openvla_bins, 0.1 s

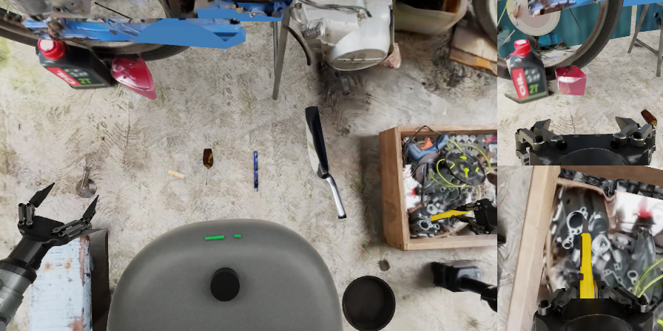R 619 142 863, -9 7 99, -25 -97 5, 20. L -375 55 625, 19 -73 66, 96 28 3, 97. Camera 894, 7 -7 -99

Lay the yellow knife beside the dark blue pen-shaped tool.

125 127 118 127 128 128 0 128 128 128 128 128 128 255
